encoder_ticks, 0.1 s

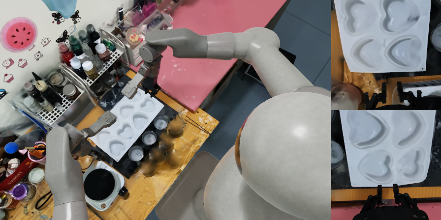R joints 72 34 -78 -75 1 36 79, 486 -127 41, -1 18 -98, 100 6 0, 21. L joints -74 41 80 -81 -2 40 -79, 469 190 41, 1 -14 -99, -100 -6 0, 21. Camera 144 181 939, 25 -30 -92, -77 -64 0
2868,2432,1162,1190,2058,2460,2950,21,1211,2510,2962,1125,2028,2505,1153,21

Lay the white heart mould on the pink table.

2866,2431,1157,1206,2054,2454,2944,20,1213,2487,2967,1158,2031,2487,1160,20
